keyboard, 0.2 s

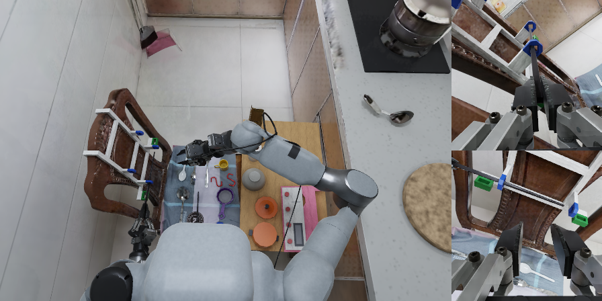R -162 970 398, -77 64 4, -17 -26 95, 30. L -294 1062 247, -5 16 98, 82 57 -5, 6. Camera 1420, 1 91 41, 100 -1 0

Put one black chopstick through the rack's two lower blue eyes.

L> d1 w4 x6
